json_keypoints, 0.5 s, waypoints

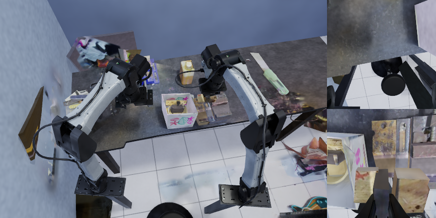R 371 -129 208, 14 9 -99, 21 -98 -6, 14. L 288 164 220, 11 -6 -99, 11 -99 7, 98. Camera -142 26 927, 51 3 -86, 7 -100 0
{"right": {"points": [354.0, -139.8, 326.4, 367.3, -112.8, 209.0, 374.5, -145.8, 207.1]}, "left": {"points": [275.1, 170.3, 339.0, 295.0, 105.3, 223.9, 281.6, 222.1, 215.9]}}

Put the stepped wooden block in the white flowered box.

{"right": {"points": [309.7, -37.9, 331.6, 332.0, -17.6, 215.0, 335.5, -37.2, 213.9]}, "left": {"points": [275.1, 170.1, 339.2, 295.1, 104.9, 224.2, 281.8, 222.0, 216.1]}}
